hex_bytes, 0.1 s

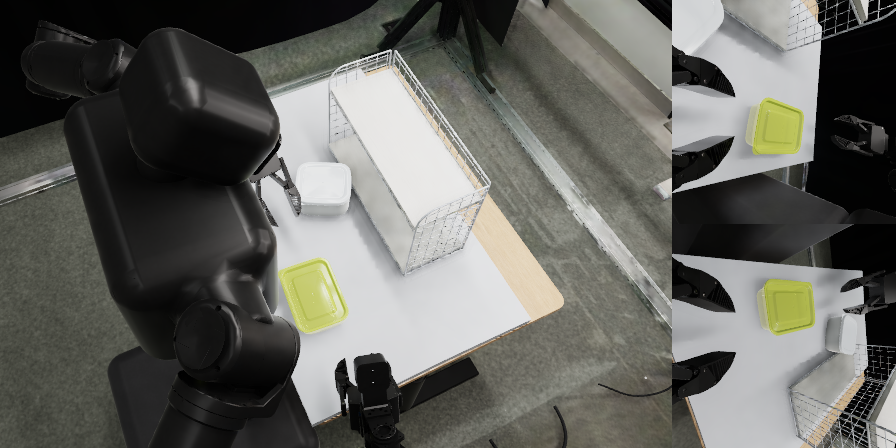R 42 1022 306, -14 63 77, 98 1 18, 47. L -108 1026 619, 44 54 -72, -85 0 -52, 46. Camera 1116, 0 86 51, 100 0 0

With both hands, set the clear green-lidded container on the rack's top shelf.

7FB7C181483A7E17CF85A80080480D7C47E283E860
